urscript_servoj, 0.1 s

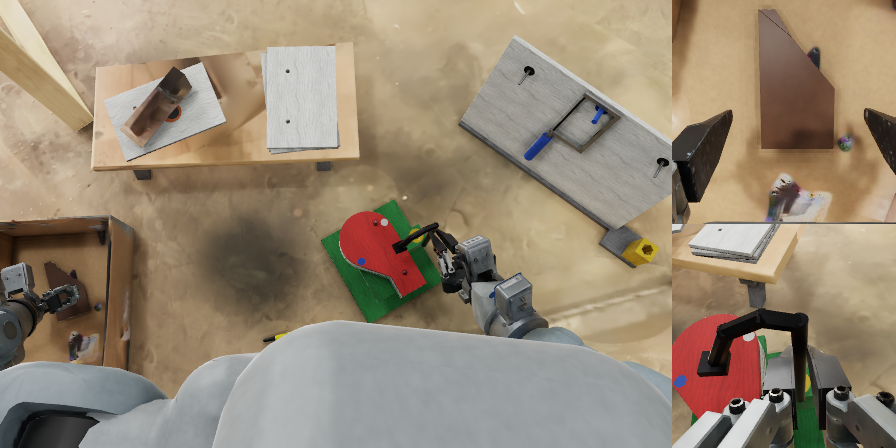R joints -75 29 -25 121 42 -2 24, 298 -102 219, 66 45 -60, 52 -85 -7, 10. L joints 89 -4 22 -90 -111 -10 -8, 137 571 68, 27 14 -95, 43 -90 -1, 83. Camera 103 41 1190, 20 2 -98, 11 -99 0
servoj([-1.3115, 0.5079, -0.4287, 2.1051, 0.7314, -0.0350, 0.4255]) # right
rq_move(230) # right
servoj([1.5454, -0.0756, 0.3913, -1.5743, -1.9417, -0.1686, -0.1456]) # left
rq_move(46) # left

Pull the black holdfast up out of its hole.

servoj([-1.3421, 0.4226, -0.3501, 2.2148, 1.0252, -0.1047, 0.4909]) # right
rq_move(255) # right
rq_move(43) # left
